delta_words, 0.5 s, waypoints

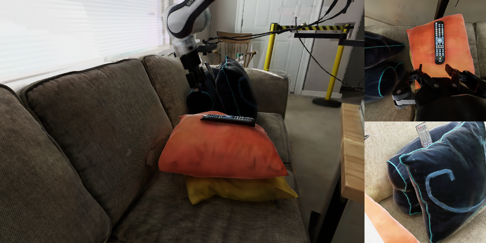R 86 270 880, 38 92 -15, -38 1 -93, 76. Camera 571, 0 41 91, 100 0 0

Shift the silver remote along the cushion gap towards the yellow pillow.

R right 43 up 130 away 160 tipaway 11 ccw 2 tipleft 28 close 1
